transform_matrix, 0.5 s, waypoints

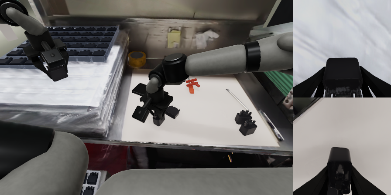R 406 10 40, -10 -14 -98, 58 79 -17, 29. L 468 354 202, -1 1 -100, -65 76 1, 48. Base. Camera 62 59 486, 70 -1 -71, -1 -100 0
right matrix: -0.806 0.584 -0.097 0.406 0.592 0.793 -0.143 0.010 -0.006 -0.173 -0.985 0.040; gripper: 0.029
left matrix: -0.763 -0.647 -0.009 0.468 -0.647 0.762 0.009 0.354 0.001 0.012 -1.000 0.202; gripper: 0.048
base: 0.000 0.000 0.000

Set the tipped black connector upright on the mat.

right matrix: -0.807 0.582 -0.097 0.405 0.590 0.795 -0.142 0.010 -0.006 -0.172 -0.985 0.039; gripper: 0.044
left matrix: -0.766 -0.643 -0.010 0.467 -0.643 0.765 0.023 0.353 -0.007 0.024 -1.000 0.202; gripper: 0.062
